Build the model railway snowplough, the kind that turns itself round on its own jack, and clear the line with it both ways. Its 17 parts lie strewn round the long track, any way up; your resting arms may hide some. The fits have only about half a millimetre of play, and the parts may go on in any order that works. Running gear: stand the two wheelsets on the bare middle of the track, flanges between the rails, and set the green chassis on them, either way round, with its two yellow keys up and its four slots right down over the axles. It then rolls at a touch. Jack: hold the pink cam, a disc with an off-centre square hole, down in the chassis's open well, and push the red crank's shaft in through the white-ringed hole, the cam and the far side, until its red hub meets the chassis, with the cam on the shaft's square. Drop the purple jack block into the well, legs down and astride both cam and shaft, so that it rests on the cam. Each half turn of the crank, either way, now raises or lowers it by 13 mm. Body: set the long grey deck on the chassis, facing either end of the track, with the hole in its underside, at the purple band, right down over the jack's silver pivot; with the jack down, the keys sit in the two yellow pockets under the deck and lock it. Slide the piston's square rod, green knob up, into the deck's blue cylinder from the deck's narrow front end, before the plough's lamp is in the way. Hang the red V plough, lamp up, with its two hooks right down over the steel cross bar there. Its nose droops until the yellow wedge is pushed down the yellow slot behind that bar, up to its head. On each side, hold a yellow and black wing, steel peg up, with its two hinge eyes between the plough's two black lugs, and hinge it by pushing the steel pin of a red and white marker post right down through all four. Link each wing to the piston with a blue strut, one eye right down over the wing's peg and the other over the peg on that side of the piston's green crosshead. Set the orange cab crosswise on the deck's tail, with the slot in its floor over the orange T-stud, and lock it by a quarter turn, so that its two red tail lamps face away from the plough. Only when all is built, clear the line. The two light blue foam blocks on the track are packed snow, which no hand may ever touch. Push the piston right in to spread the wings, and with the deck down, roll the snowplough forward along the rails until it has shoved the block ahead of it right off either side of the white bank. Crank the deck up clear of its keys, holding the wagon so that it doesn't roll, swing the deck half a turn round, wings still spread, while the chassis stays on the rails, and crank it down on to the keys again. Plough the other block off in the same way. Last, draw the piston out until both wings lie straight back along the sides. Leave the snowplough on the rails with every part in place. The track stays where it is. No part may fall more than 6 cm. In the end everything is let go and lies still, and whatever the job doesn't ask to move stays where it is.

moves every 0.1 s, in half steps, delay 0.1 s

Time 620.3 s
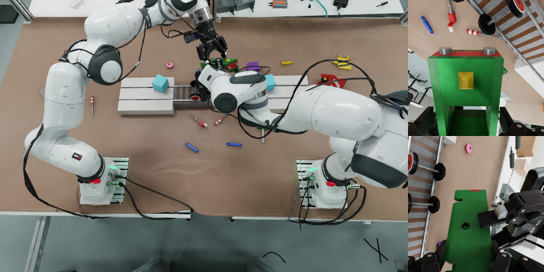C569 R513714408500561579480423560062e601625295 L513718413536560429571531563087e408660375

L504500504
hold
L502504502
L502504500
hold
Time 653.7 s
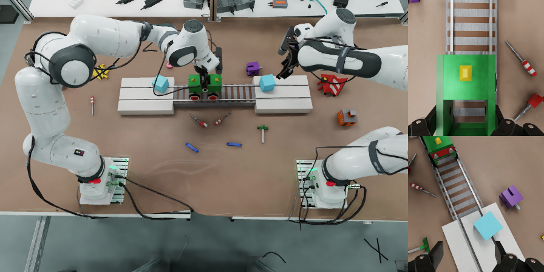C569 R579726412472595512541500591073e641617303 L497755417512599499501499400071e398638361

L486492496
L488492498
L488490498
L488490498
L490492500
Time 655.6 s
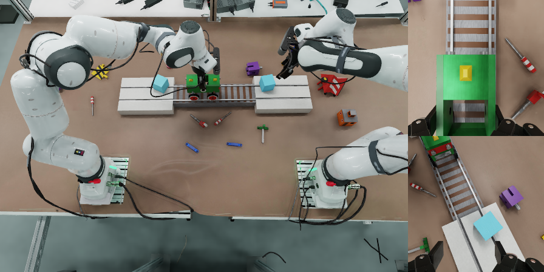C569 R579726412472595512541500591073e641617303 L495754416513599501501501400071e397635358

L504504500
L502502502
hold
hold
hold
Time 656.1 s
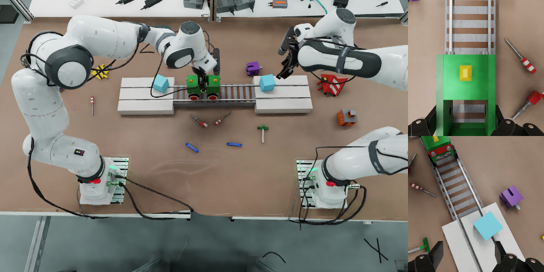C569 R579726412472595512541500591073e641617303 L496754416513599500501500400071e397636359

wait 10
L500500498
L498502498
L498508498
L498514498
L498514498
L498518500
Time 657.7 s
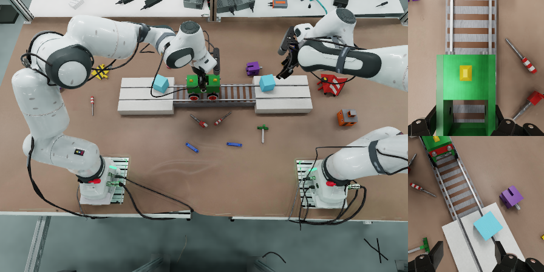C569 R579726412472595512541500591073e641617303 L496755416513599500501500400071e397636359

L498520502
L498518502
L498522502
L498524502
L498524502
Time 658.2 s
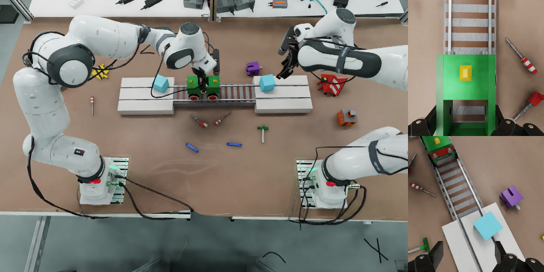C569 R579726412472595512541500591073e641617303 L496757416514599499501499400071e397637360

L498522502
L498520500
L498518500
L498518500
L498518500
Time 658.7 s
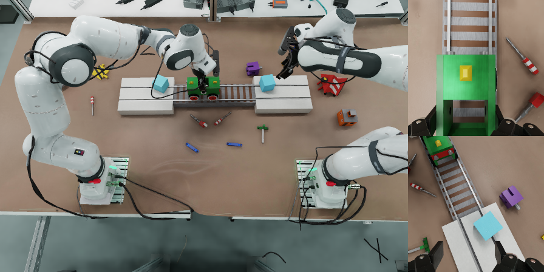C569 R579726412472595512541500591073e641617303 L496759416514599498501498400071e397638362

L498520500
L498520500
L498520500506500502490
L498520500506500502490
L496520500506500502490
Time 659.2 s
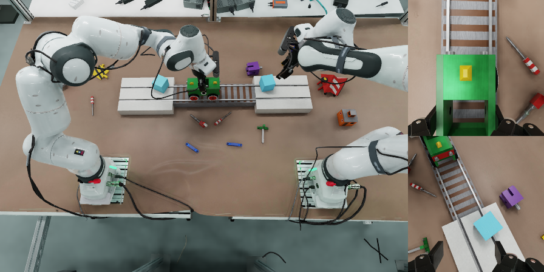C569 R579726412472595512541500591073e641617303 L496761416515599498501498400071e397639362

L494524500506500502490
L494528500506500504490
L492530500506500504490
L490530500506500504490
L490530500504500504490
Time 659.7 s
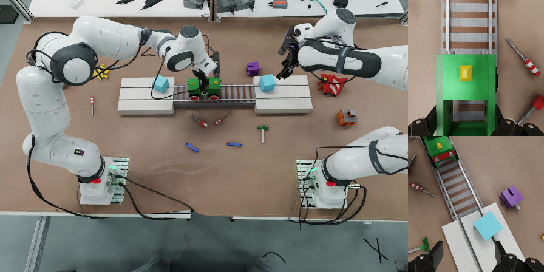C569 R579726412472595512541500591073e641617303 L497761416515599498500498400071e397639363

L490530500504500504490
L490530500506500504490
L490528500506500504490
L490528500506500504490
L488526500506498504490
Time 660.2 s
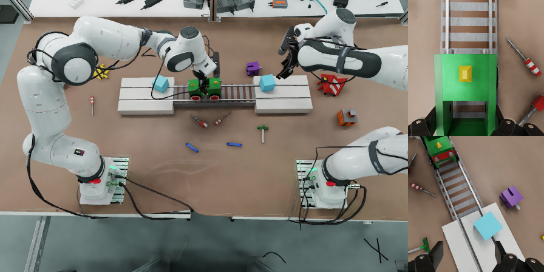C569 R579726412472595512541500591073e641617303 L497762416516599498500498400071e398640363

L488526500506498504490
L488526500506498504490
L488524500506498504490
L488524500504498504490
L484524500
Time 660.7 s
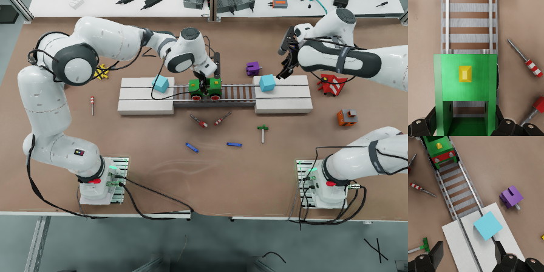C569 R579726412472595512541500591073e641617303 L498762416516599500500500400071e398640363

L480524500
L480524500
L480524500
L480504500
L480484500
L480464500
L480444500
L480434500
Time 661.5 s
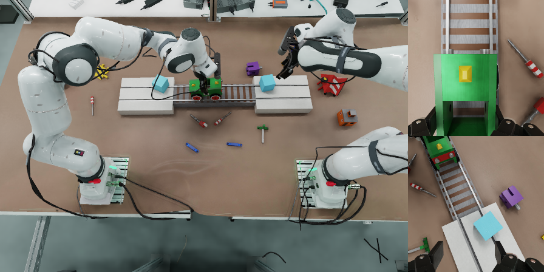C569 R579726412472595512541500591073e641617303 L498762416516599500500500400071e398639363

L482428500
L486434500
L488446498
L490458498
L490464498
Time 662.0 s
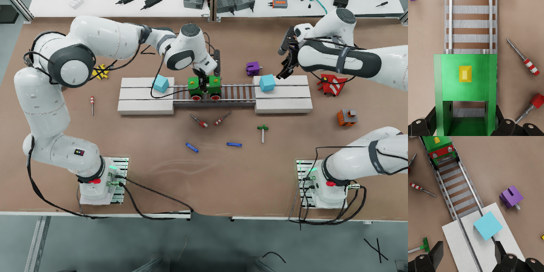C569 R579726412472595512541500591073e641617303 L497757416514599500500500400071e397637360

L490466498
L490466498
L490468498
L492476498
L494488498
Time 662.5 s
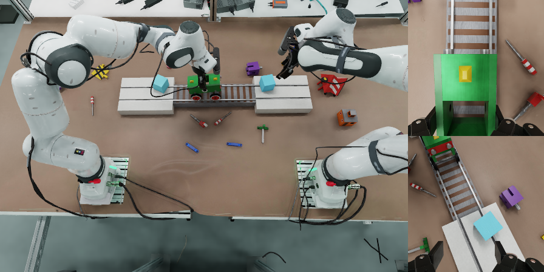C569 R579726412472595512541500591073e641617303 L496754417514599500501500400071e396636359

L496500496
L498508492
L500512492
L504510496
L506504500
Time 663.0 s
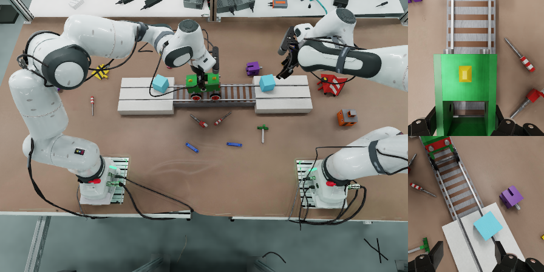C569 R579726412472595512541500591073e641617303 L494753416513599500500500400071e396635358

L508502504
L508500504
L508500504
L514504504500500510490
L520506504500500520490
L522508504500500526490
L526512510504498528490
L520514514504496520490
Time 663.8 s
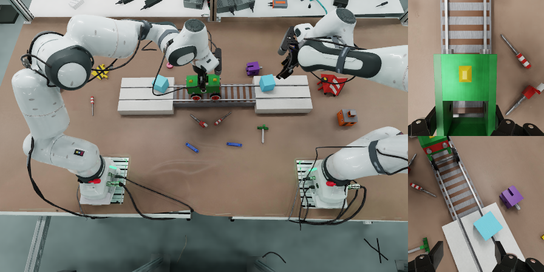C569 R579726412472595512541500591073e641617303 L496752414507600499499499400071e398636358

L512516518504496514490
L502516520504496510490
L494514522504496510490
L492512520506496508490
L494510518506498508490
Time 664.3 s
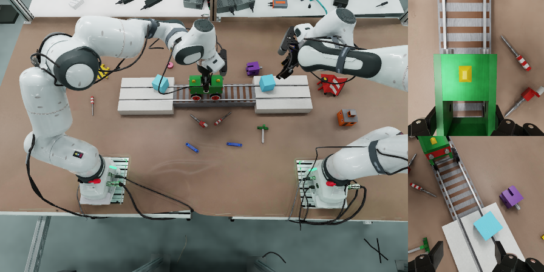C569 R579726412472595512541500591073e641617303 L498753414502600498499498400071e402639360

L498508512504498506490
L502506506
L504504502
hold
hold
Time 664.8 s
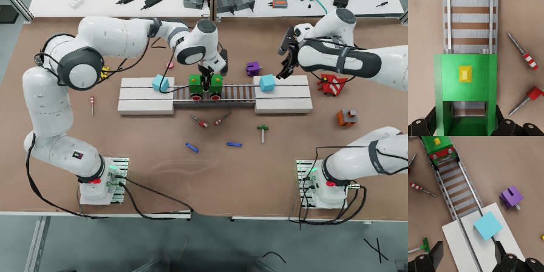C569 R579726412472595512541500591073e641617303 L498754416499600500500500400071e403640361

hold
L496498500
L496498500
hold
L496498498500500502490
L494500498
L496500500
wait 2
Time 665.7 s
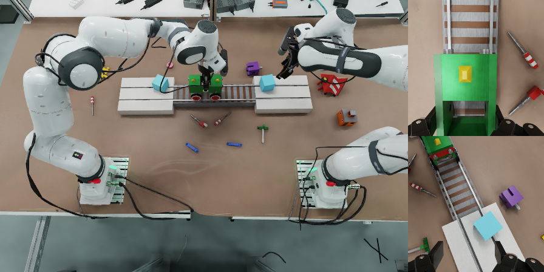C569 R579726412472595512541500591073e641617303 L497755416498600500501500400071e403640361

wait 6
L500500500
L500506500
L500512500
L502514500
L502520498
L504526496
L504526496
L504528498
L504528500
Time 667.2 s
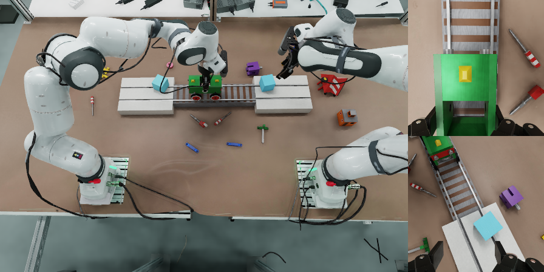C569 R579726412472595512541500591073e641617303 L497756416497600500501500400071e404641361

L506526500
L508520500
L510516500
L510512500
L510510500
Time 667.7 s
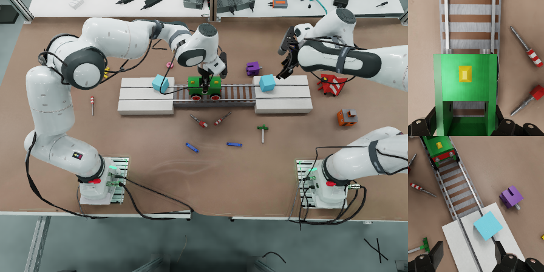C569 R579726412472595512541500591073e641617303 L496759416496600500501500400071e404642362

L510510500
L510510500
L508510500
L504508500
L500504500
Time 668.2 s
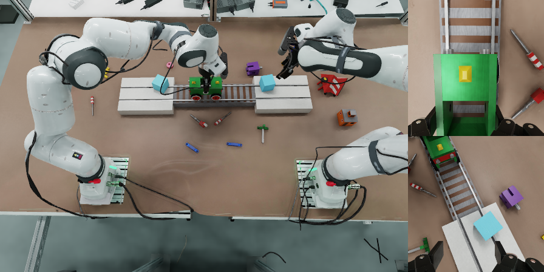C569 R579726412472595512541500591073e641617303 L498760416498600500500500400071e404642362

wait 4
L496500500
L496502500502500502490
L496502500
L498504500
hold
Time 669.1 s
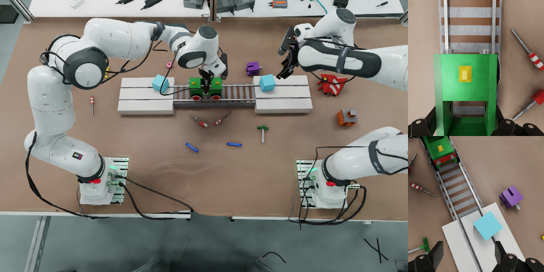C569 R579726412472595512541500591073e641617303 L498761416498600501500501400071e405643363

L498504500
L498504500
L498506500
L500508500
L500508500
L500510500
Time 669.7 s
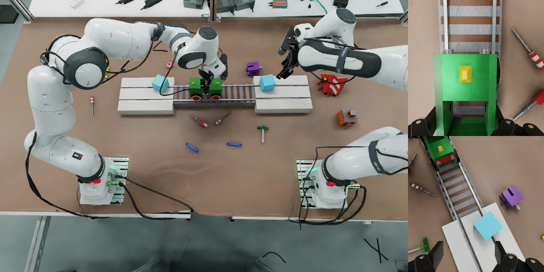C569 R579726412472595512541500591073e641617303 L497761416498600501500501400071e405643363

L500510500
L500512500
L500512500
L502512500
L502512500
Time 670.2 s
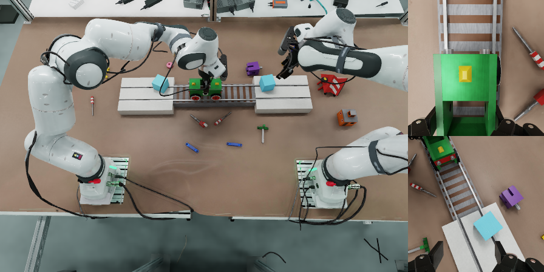C569 R579726412472595512541500591073e641617303 L497762416498600501500501400071e405643363

L502512500
L502512500
L500512500
L500510500
L500510500
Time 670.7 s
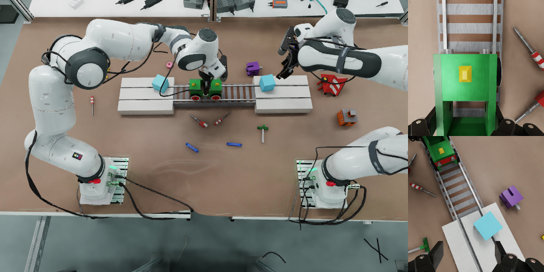C569 R579726412472595512541500591073e641617303 L497764416498600501500501400071e405644363

L500508500
L502508500
L502506500
L502506500
L502506500
L502504500
L502504500
L502504500
L502504500
L502504500498500500516
L502504500498500500516
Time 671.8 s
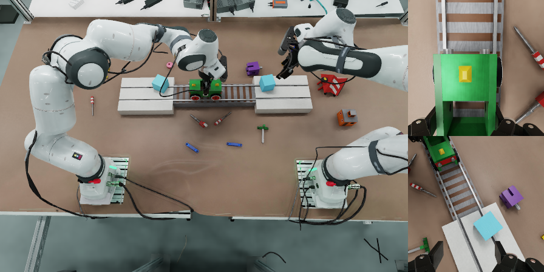C569 R579726412472595512541500591073e641617303 L497764416497600501501501400071e405644364

L502504500498500500516
L502504500498500500512
L498508494
L494512492
L494512490
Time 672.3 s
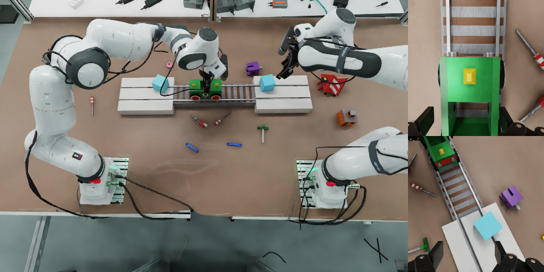C569 R579726412472595512541500591073e641617303 L498763417498600502501502400087e405644364

L494510492
L494506494
L496502496
L496498498
L498496498
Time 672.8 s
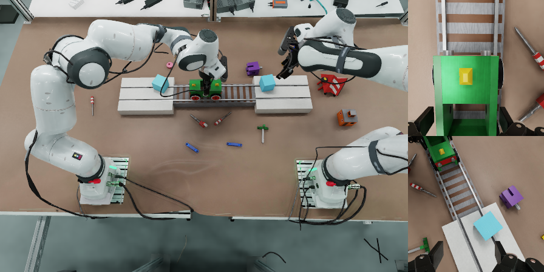C569 R579726412472595512541500591073e641617303 L498765417497600501501501400087e406645364

L498496498
L498496500
L498496500
L498496500
L498496500
L498496500
L498496500
L498496500
L498496500
L498496500
L498496498
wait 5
L500466498
L502430498
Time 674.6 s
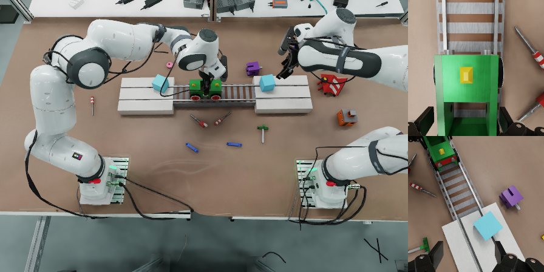C569 R579726412472595512541500591073e641617303 L497765417497600501500501400087e405644363

L484400516500488500500
L468382538502476500500
L439420567504458500500
L419468587504444498500
L407518599502432498500
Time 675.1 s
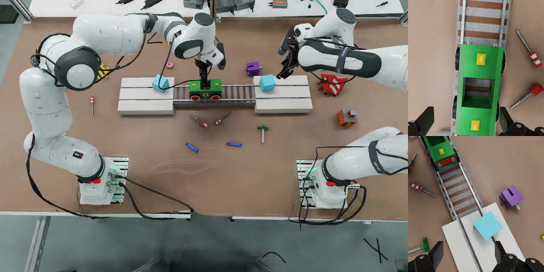C569 R579726412472595512541500591073e641617303 L492748422497600501512501401087e401638360

L401550601500428498500
L405560601502426496500
L415562601502426494500
L421562601502428494500
L423562603502428494500
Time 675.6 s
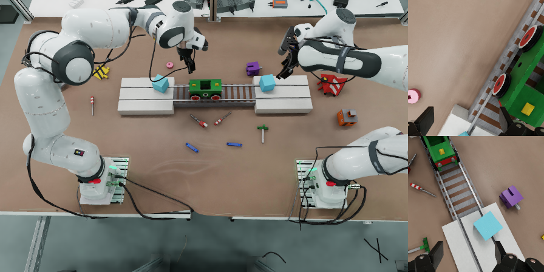C569 R579726412472595512541500591073e641617303 L471753440497600500552502415087e395638363

L423562607502428494500
L425560611504426494500
L431560611504428494500
L435560609504432496500
L449566598502442496500
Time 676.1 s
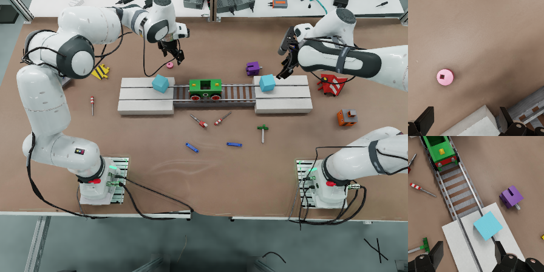C569 R579726412472595512541500591073e641617303 L452762457498600500584502445087e391643369

L461570586502450496500
L485576562502466496500
L502580544502480496500
L514564528502488498500
L518544522504492498500
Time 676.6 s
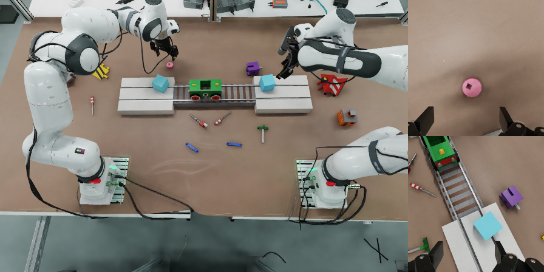C569 R579726412472595512541500591073e641617303 L443771466499600499594501465087e390649375

L516526522504494500500
L514516522504494500500
L512514522504494500500
L512516518504494500500
L510518516
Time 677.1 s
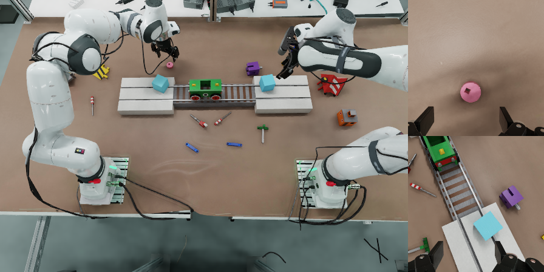C569 R579726412472595512541500591073e641617303 L444774467500600499594500467087e391652377

L508516512
L504512510
L500504506
L496498504
L494494502
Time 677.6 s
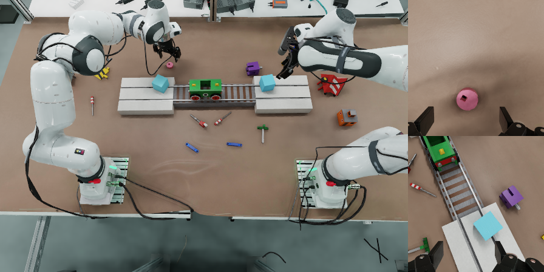C569 R579726412472595512541500591073e641617303 L446776469500600500595500469087e392654378

L494494500
L494496498
L496496496
L496496496
L498496496
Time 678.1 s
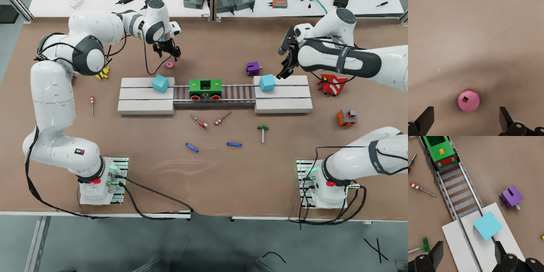C569 R579726412472595512541500591073e641617303 L446776470500600500595500468087e392654378

L498496496
L498496494
L498496494
L498496494
L498498494
L498498494
L498500494
L498500496
hold
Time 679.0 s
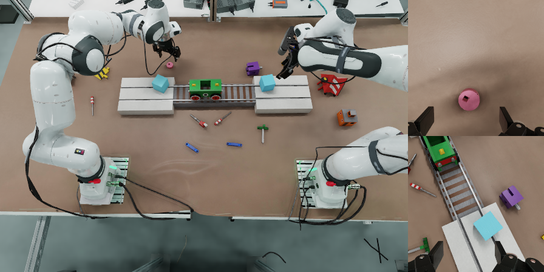C569 R579726412472595512541500591073e641617303 L445776469500600500595501468087e392654378

hold
hold
hold
L498506500500498500481
L498512500500498500481
L498512500500498500482
